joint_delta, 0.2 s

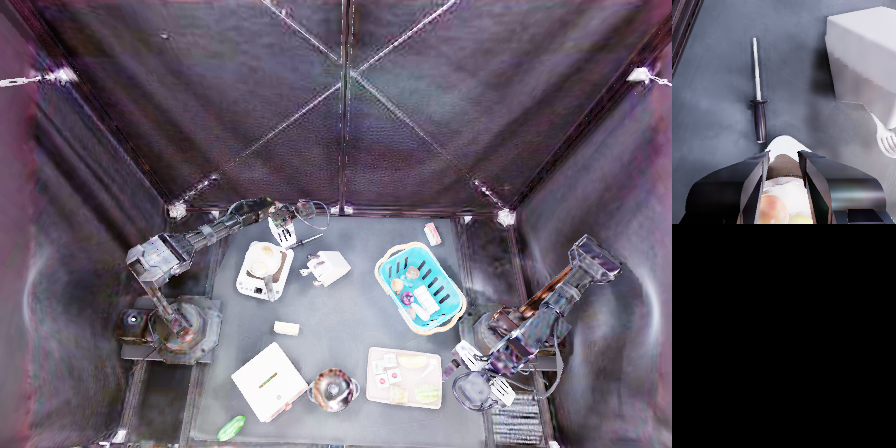R joints 42 -43 37 -2 61 2, -170 -273 271, -37 43 -82, -76 -65 -1, 62. L joints 47 9 14 -11 58 26, 272 165 113, -2 -22 -98, -91 -41 11, 21. Camera -232 11 1256, 44 1 -90, 3 -100 0

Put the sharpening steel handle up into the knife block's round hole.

R500500500500500500501 L530544479480479511501
